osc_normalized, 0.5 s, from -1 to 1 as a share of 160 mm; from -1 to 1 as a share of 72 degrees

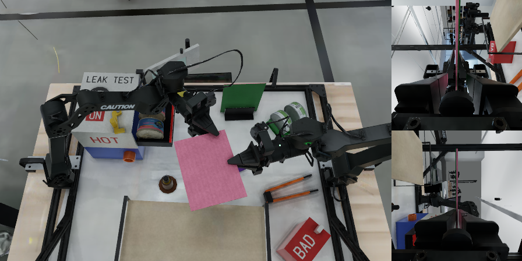R -42 -81 301, -25 97 0, 1 1 100, 3. L 34 -38 300, -77 -64 0, 0 0 -100, 26. Camera -304 9 1034, 43 0 -90, -1 -100 -1

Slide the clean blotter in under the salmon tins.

[0.000, 0.000, 0.000, 0.000, 0.000, 0.000, 1.00, 0.149, 0.098, 0.047, -0.001, -0.001, 0.011, 0.34]
